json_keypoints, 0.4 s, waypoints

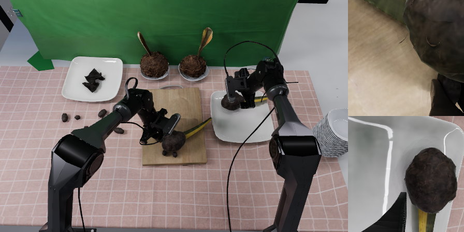R 511 -248 102, 28 15 -95, 94 15 30, 90. L 355 42 40, -13 -26 -96, -88 48 -2, 20. Camera -28 0 863, 50 -1 -87, 2 -100 2
{"right": {"points": [476.9, -266.4, 215.4, 458.7, -255.9, 85.0, 562.6, -239.8, 118.5]}, "left": {"points": [370.6, 73.6, 154.4, 338.1, 51.5, 39.3, 372.8, 32.6, 39.9]}}

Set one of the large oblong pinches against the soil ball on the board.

{"right": {"points": [478.0, -266.5, 216.2, 457.5, -256.3, 85.9, 562.8, -240.5, 118.1]}, "left": {"points": [371.5, 71.5, 154.5, 346.5, 46.6, 39.1, 369.7, 33.8, 39.9]}}
